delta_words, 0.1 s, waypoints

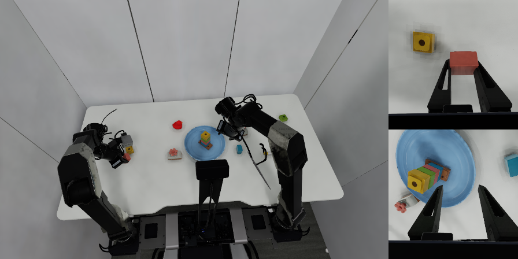R 123 761 483, -17 95 27, 90 26 -35, 50. L -313 816 405, 32 92 22, 50 3 -87, 31. Camera 878, -1 83 56, 100 1 0

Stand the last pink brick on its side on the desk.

R right 15 down 8 away 1 tipnear 4 cw 9 tipleft 1 open 1 L right 10 up 1 near 4 tipaway 3 ccw 1 tipright 6 close 13
